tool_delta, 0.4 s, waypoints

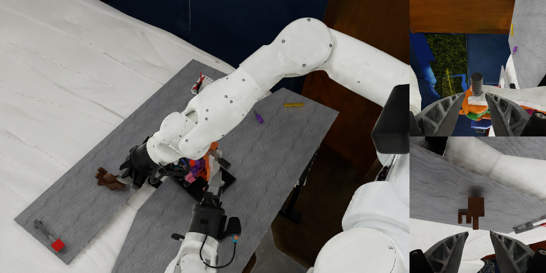R -223 773 507, -70 71 9, -12 0 -99, 36. L 32 736 464, 25 -6 97, 5 100 5, 28. Camera 1038, 0 78 63, 100 0 0

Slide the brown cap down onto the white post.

R503500548500499500486 L500500500500500500501
